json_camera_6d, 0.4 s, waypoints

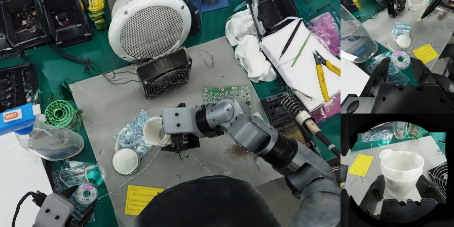R -14 45 663, -75 27 60, -12 -95 27, 59. L -176 171 614, 43 -47 77, 84 52 -15, 45. Camera 714, 0 -26 -96
{"right": {"position": [-0.014, 0.045, 0.663], "rotation": [-0.645, -0.133, -0.752, -0.120, -0.955, 0.272], "gripper": 0.059}, "left": {"position": [-0.176, 0.171, 0.614], "rotation": [0.334, -0.712, -0.617, 0.839, 0.524, -0.150], "gripper": 0.045}}

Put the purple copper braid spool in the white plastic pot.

{"right": {"position": [-0.014, 0.045, 0.663], "rotation": [-0.645, -0.133, -0.752, -0.120, -0.955, 0.272], "gripper": 0.018}, "left": {"position": [-0.177, 0.169, 0.613], "rotation": [0.343, -0.704, -0.622, 0.836, 0.531, -0.139], "gripper": 0.000}}
